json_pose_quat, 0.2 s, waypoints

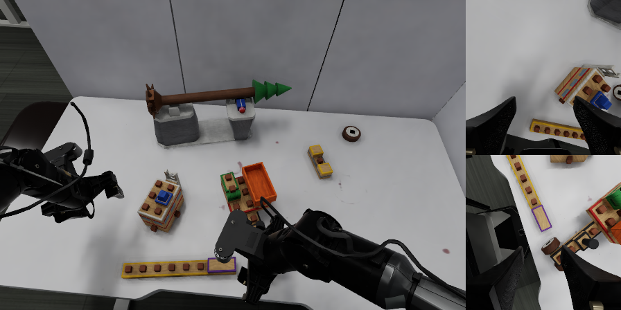R 162 -24 146, 11 32 -94, 96 -28 1, 50. L 255 302 132, 25 -12 -96, 48 -85 23, 82. Camera 13 -10 697, 57 6 -82, 11 -99 0
{"right": {"position": [0.162, -0.024, 0.146], "rotation": [0.097, -0.788, -0.591, -0.141], "gripper": 0.050}, "left": {"position": [0.255, 0.302, 0.132], "rotation": [0.089, 0.955, 0.260, 0.107], "gripper": 0.082}}

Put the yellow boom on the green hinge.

{"right": {"position": [0.165, 0.014, 0.130], "rotation": [0.122, -0.728, -0.661, -0.136]}}
